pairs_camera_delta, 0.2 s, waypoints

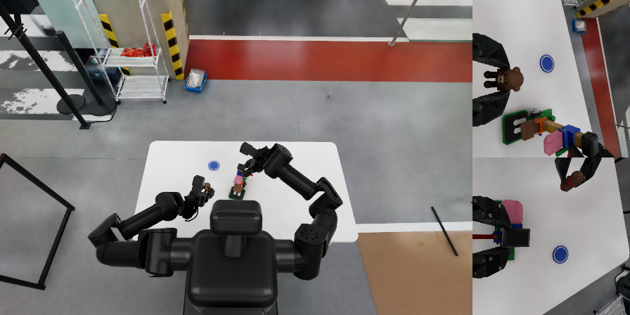R 39 70 1392, -48 32 82, 30 -82 49, 28. L -150 161 1378, 23 -22 95, 94 31 -16, 36. Camera 1384, 1 -54 -84

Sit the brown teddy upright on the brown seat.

R: position x=+1 y=+1 z=+0 rotation rx=-0.1 ry=+0.2 rz=+0.2 grip=-3 | L: position x=+80 y=+15 z=+15 rotation rx=-0.6 ry=+1.0 rz=+0.8 grip=-36
